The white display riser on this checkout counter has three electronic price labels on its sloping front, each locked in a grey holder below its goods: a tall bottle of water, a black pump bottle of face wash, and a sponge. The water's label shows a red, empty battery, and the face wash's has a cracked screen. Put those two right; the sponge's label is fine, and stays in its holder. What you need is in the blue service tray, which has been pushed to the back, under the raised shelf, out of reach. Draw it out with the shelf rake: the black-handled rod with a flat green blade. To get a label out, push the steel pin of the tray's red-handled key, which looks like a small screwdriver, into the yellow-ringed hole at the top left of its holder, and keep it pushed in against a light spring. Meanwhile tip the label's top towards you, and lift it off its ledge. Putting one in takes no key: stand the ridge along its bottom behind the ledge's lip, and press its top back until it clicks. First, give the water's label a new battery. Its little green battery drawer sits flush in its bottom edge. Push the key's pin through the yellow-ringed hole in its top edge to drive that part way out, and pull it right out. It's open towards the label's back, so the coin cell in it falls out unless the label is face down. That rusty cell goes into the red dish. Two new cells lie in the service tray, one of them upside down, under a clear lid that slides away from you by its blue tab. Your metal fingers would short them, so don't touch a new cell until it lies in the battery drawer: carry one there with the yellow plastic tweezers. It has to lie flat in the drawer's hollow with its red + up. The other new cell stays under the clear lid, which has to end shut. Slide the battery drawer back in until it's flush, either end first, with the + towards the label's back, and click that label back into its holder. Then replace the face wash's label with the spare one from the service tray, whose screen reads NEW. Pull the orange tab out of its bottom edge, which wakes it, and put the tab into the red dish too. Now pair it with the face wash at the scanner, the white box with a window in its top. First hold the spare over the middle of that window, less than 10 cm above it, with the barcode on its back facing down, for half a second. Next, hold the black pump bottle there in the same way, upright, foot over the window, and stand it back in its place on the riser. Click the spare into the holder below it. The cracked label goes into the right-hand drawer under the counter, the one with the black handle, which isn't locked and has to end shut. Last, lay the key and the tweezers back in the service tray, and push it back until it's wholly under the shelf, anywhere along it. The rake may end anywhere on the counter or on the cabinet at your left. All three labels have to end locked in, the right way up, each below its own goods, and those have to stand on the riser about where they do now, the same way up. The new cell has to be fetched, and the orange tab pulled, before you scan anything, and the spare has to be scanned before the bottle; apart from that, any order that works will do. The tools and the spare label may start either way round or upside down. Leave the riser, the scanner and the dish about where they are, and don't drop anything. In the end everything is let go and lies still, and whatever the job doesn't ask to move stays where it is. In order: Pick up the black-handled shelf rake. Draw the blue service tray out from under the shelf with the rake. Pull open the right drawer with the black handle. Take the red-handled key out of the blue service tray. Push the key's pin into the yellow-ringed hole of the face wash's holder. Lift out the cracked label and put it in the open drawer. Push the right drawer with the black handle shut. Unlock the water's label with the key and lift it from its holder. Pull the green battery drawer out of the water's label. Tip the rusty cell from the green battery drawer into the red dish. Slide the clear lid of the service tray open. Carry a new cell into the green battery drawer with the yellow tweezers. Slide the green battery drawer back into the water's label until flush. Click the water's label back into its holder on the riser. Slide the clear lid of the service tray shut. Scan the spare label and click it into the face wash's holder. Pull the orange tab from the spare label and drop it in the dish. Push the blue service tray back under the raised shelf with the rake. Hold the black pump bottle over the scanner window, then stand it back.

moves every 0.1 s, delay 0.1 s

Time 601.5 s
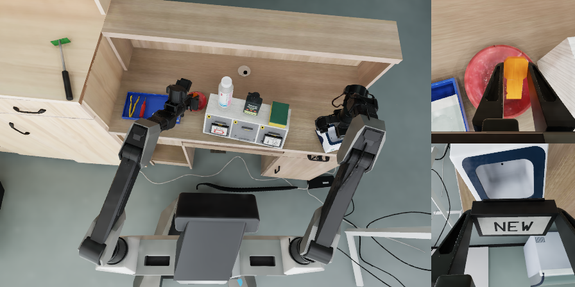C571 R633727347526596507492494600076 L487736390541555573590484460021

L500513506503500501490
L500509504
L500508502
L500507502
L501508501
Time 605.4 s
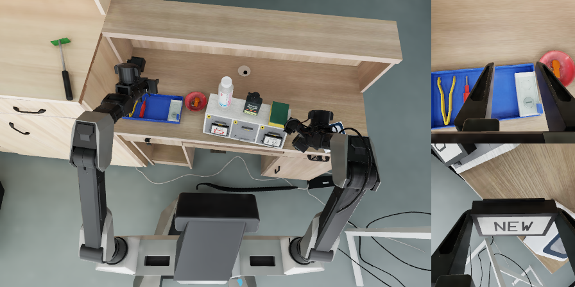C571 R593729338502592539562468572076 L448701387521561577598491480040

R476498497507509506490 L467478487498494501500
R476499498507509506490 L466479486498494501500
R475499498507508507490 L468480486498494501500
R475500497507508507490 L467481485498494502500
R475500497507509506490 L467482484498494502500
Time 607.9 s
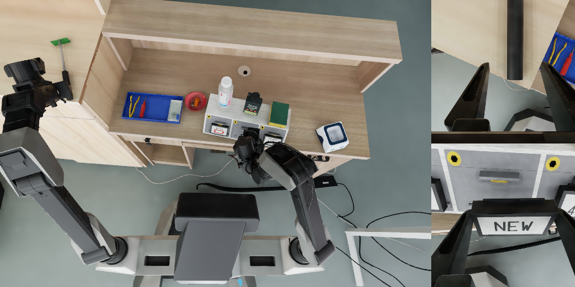C571 R543733339513560579599498486076 L380678361480575563595500531050

R491506506503503502490
R492505505502503502490
R496505505
R499504505
R501505506
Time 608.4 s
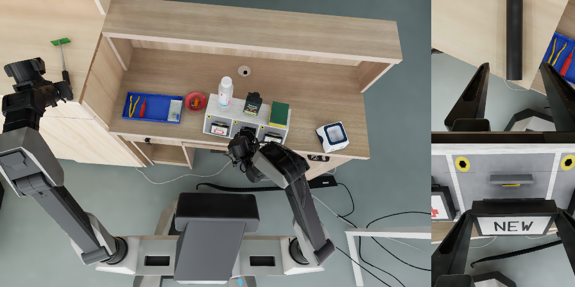C571 R539735341515558580598502481076 L380678361480575563595500531050

R501504506
R500502504
R499500502
hold
hold
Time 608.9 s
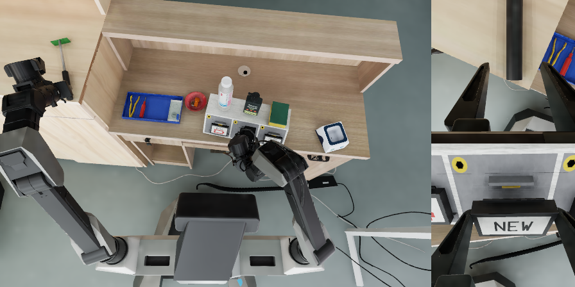C571 R540737343515558580598501481076 L380678361480575563595500531050

hold
R500504507 L498509509500501500494
R501507511500500500490 L497516516500501500494
R503508510 L497518515
R503507506 L498517513499501499495
R502506504 L497512511501501500495
R501504503 L498510511
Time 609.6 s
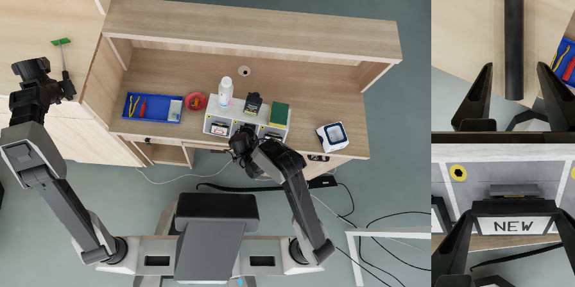C571 R540739346515558580598501481076 L379684366480575563595500530042

R501503503 L498510508
R501502502 L500510505
R502503501 L499507504
R502504500498501500490 L499505504
R503505500 L498506505
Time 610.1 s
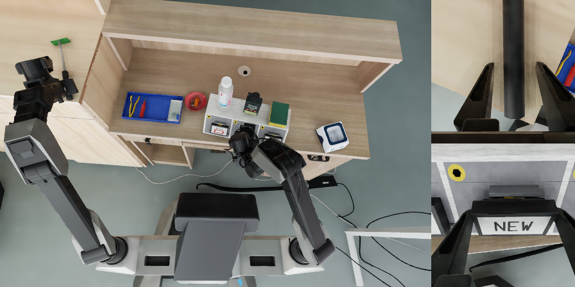C571 R540740347515558580598501481076 L378687369480574564595500530040

R503504500 L499506504
R503505500497500501490 L500504502499500499460
R503506499495500502490 L500501501500500499460
R502507500492500502490 L500500501500500500474
R502508501489500502490 L500501500500500500481
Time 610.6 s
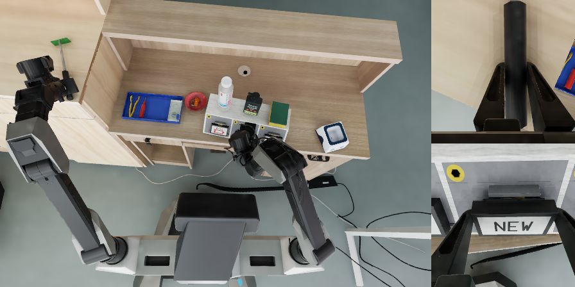C571 R540740347514561578598502481076 L378688370480574564595500530020

R502504502493500501490 L500502500500500499481
R502502501 L500502500500500500481
R502503500
R502503500
R502503500
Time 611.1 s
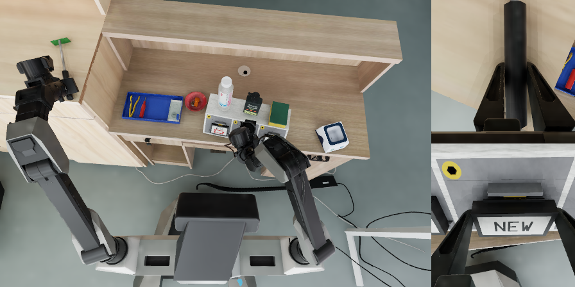C571 R540741347513567573598502481076 L378688371480574564595500530020

R502503500
R502503500
R502503500
R502504502495501501490 L506489491499501499490
R502505504490501502490 L511477483
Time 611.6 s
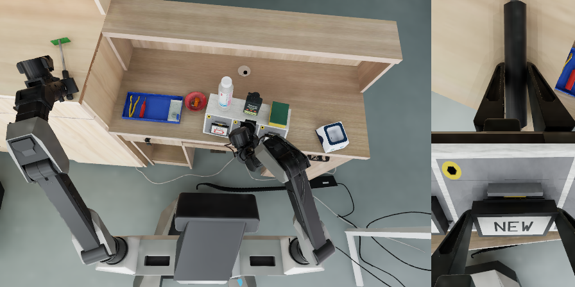C571 R540741347513568572598502480076 L378688370480574564595500530020

R502505505488500502490 L515468479499502500490
R501504504492500502490 L510474488
R502505503494500501490 L511482484501502500490
R502506504494500501490 L514486475500503500490
R503507504493501502490 L519486467498504500490
